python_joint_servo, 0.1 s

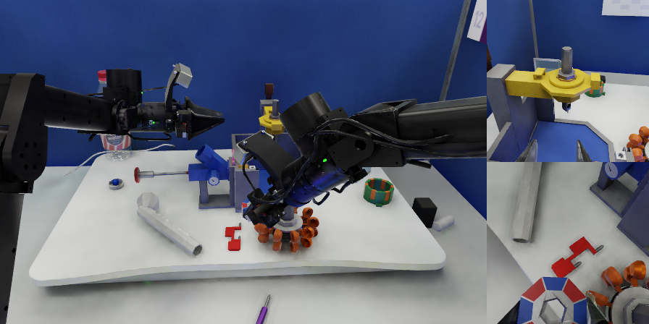R joints 42 80 60 -25 -4 -4, 289 -27 107, 45 53 -72, 74 -67 -3, 40. L joints -10 124 100 8 69 17, 501 33 178, 14 -99 -9, -99 -14 0, 28. Camera -209 29 465, 88 -6 -48, -7 -100 0
right.servo_j([0.738, 1.390, 1.053, -0.436, -0.069, -0.074])
right.gripper.move(0.040)
left.servo_j([-0.167, 2.169, 1.739, 0.147, 1.207, 0.302])
left.gripper.move(0.028)

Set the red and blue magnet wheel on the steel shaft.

right.servo_j([0.689, 1.439, 1.193, -0.535, -0.043, -0.045])
right.gripper.move(0.000)
left.servo_j([-0.164, 2.166, 1.739, 0.151, 1.209, 0.299])
left.gripper.move(0.029)
